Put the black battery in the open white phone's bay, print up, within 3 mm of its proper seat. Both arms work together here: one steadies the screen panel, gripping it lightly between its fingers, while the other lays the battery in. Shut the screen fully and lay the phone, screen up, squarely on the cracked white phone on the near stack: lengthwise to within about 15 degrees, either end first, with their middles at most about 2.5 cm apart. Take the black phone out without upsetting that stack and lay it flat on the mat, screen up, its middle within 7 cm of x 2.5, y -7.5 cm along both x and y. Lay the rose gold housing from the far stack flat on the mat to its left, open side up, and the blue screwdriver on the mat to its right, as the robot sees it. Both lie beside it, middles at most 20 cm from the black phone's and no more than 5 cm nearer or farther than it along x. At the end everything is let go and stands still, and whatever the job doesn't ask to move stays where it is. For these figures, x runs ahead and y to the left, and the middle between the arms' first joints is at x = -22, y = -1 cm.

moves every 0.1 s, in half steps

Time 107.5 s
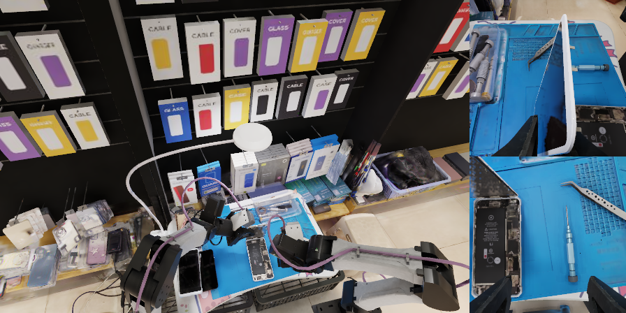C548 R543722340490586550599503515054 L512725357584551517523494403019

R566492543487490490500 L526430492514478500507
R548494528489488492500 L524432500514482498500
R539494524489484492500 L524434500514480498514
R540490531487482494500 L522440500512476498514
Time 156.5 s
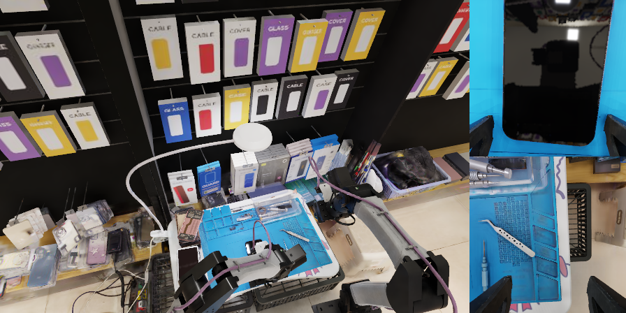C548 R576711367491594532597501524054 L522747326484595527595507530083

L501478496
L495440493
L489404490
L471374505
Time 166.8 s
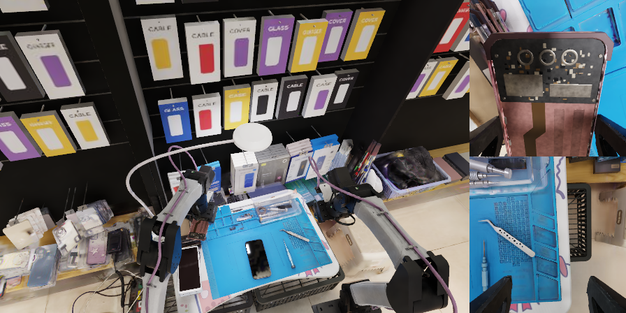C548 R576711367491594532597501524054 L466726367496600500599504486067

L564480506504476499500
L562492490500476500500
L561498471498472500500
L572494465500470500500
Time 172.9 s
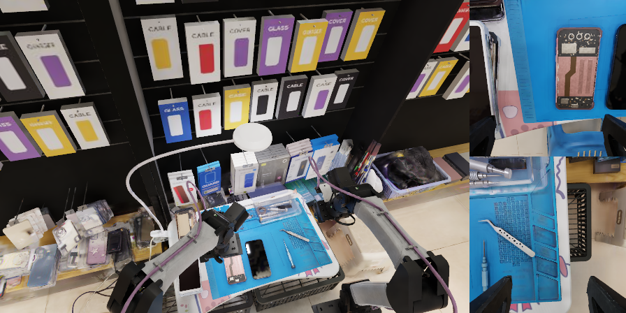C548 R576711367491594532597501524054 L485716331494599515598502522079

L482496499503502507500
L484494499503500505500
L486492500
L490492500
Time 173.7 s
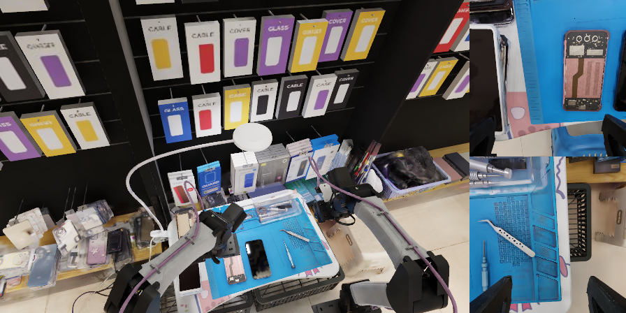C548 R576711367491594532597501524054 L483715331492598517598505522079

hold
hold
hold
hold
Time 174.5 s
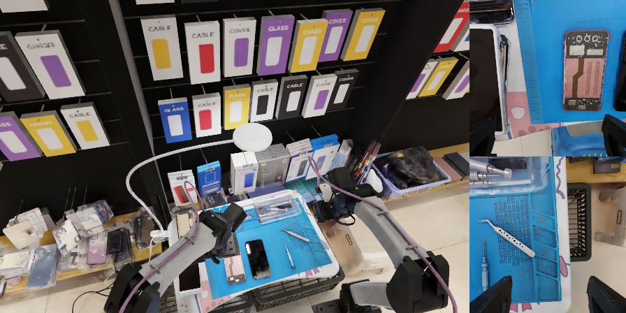C548 R576711367491594532597501524054 L483715331492598517598505522079

hold
hold
hold
hold
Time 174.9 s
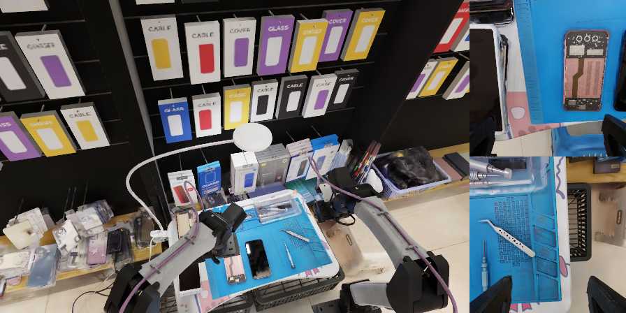C548 R576711367491594532597501524054 L483715331492598517598505522079

done
